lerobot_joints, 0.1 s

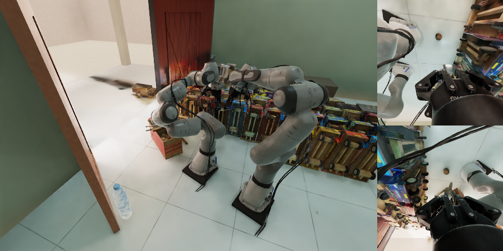R joints 58 -19 -5 -131 19 121 -70, 247 231 368, -15 32 -94, -90 -43 0, 18. L joints -19 -78 35 -157 21 91 60, 229 271 358, 12 -25 -96, 91 41 0, 24. Camera -813 -302 980, 63 53 -56, 65 -76 0
{"right_j1.pos": 58.4, "right_j2.pos": -18.8, "right_j3.pos": -5.4, "right_j4.pos": -131.2, "right_j5.pos": 18.8, "right_j6.pos": 120.8, "right_j7.pos": -69.9, "right_grip.pos": 20, "left_j1.pos": -19.5, "left_j2.pos": -78.1, "left_j3.pos": 34.7, "left_j4.pos": -156.6, "left_j5.pos": 20.6, "left_j6.pos": 90.6, "left_j7.pos": 60.0, "left_grip.pos": 28}

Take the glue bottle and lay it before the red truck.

{"right_j1.pos": 58.4, "right_j2.pos": -18.8, "right_j3.pos": -5.4, "right_j4.pos": -131.2, "right_j5.pos": 18.8, "right_j6.pos": 120.8, "right_j7.pos": -69.9, "right_grip.pos": 0, "left_j1.pos": -19.5, "left_j2.pos": -78.1, "left_j3.pos": 34.7, "left_j4.pos": -156.6, "left_j5.pos": 20.5, "left_j6.pos": 90.6, "left_j7.pos": 60.0, "left_grip.pos": 51}
